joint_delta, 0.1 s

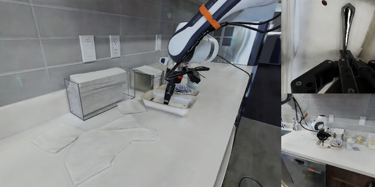R joints -5 23 3 -116 9 147 -43, 637 -4 25, 14 10 -99, -55 84 1, 6. Camera 231 483 329, 72 -59 -38, -63 -78 1

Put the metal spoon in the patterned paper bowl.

R500496499498499498503494
